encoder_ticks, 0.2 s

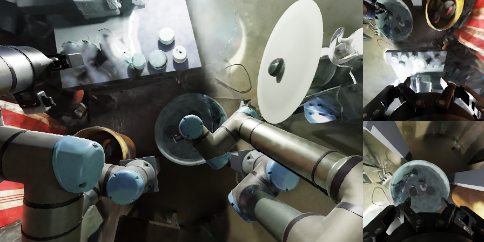R joints 125 -88 144 -146 -91 13, 181 31 476, 0 0 -100, -43 90 0, 88. L joints 73 -127 112 -104 -82 -14, 368 360 902, 49 3 -87, -5 100 0, 87. Camera 132 69 1369, 12 -1 -99, -8 -100 0
3467,1047,3688,381,1015,2193,88,2881,607,3317,870,1110,1889,87

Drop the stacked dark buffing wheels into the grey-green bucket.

3467,989,3669,457,1015,2193,88,2881,607,3317,870,1110,1889,88
